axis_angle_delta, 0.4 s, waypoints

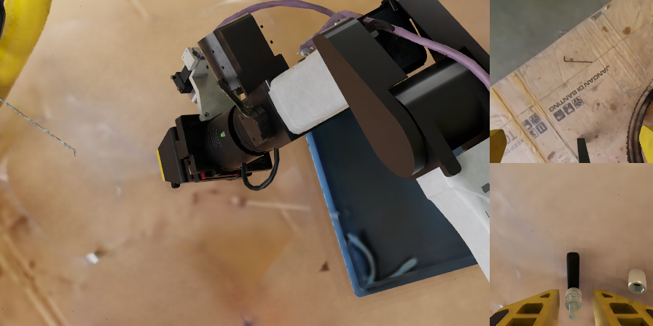R 315 -206 22, -7 37 -92, 20 -90 -38, 23. L 275 503 658, 45 -1 -89, 1 -100 2, 94. Camera -9 2 1289, 25 -21 -95, -2 -98 21

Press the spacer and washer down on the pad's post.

right gripper: 0.0
left position: 0.0 0.0 0.0; gripper: 9.4
